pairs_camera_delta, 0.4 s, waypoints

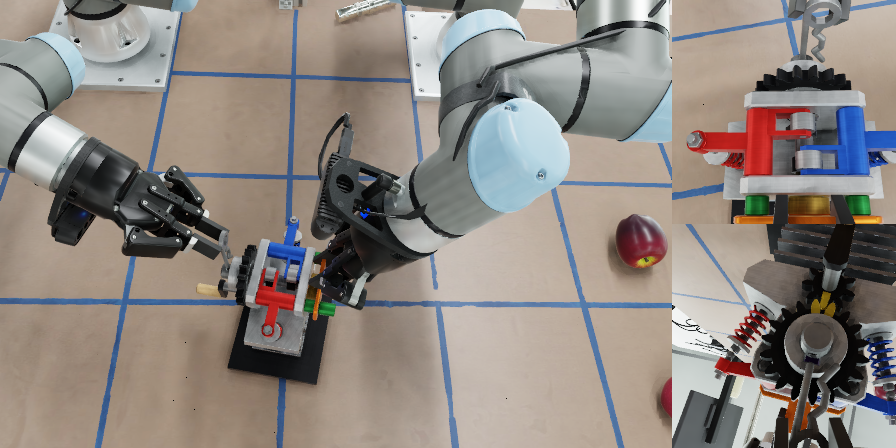R -147 20 644, 82 49 30, 15 -69 71, 23. L -16 56 644, -52 36 77, 16 -85 51, 25. Camera 799, 6 -50 -87

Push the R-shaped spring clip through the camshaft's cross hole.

R: position x=+2 y=+1 z=+3 rotation rx=+0.2 ry=-1.5 rz=+0.9 grip=-11 | L: position x=+0 y=+0 z=+0 grip=-13
